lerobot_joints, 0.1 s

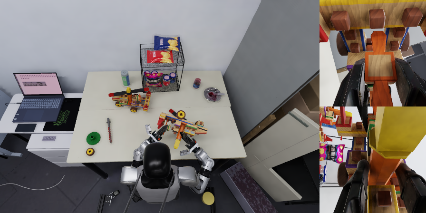R joints 3 -22 -35 -19 -50 -66 5, 241 -140 222, 68 69 25, -35 0 94, 29. L joints -14 -1 -12 -31 -97 32 20, 283 -50 233, 65 -72 24, -31 3 95, 31. Camera -157 8 1169, 53 -2 -85, -1 -100 2
{"right_j1.pos": 2.7, "right_j2.pos": -22.0, "right_j3.pos": -35.3, "right_j4.pos": -19.2, "right_j5.pos": -49.5, "right_j6.pos": -66.4, "right_j7.pos": 4.6, "right_grip.pos": 35, "left_j1.pos": -14.2, "left_j2.pos": -0.8, "left_j3.pos": -11.8, "left_j4.pos": -30.8, "left_j5.pos": -97.3, "left_j6.pos": 31.6, "left_j7.pos": 20.4, "left_grip.pos": 37}

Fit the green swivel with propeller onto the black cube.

{"right_j1.pos": 2.7, "right_j2.pos": -22.0, "right_j3.pos": -35.3, "right_j4.pos": -19.2, "right_j5.pos": -49.5, "right_j6.pos": -66.4, "right_j7.pos": 4.6, "right_grip.pos": 0, "left_j1.pos": -15.2, "left_j2.pos": -0.7, "left_j3.pos": -12.6, "left_j4.pos": -29.7, "left_j5.pos": -97.1, "left_j6.pos": 31.2, "left_j7.pos": 20.3, "left_grip.pos": 0}
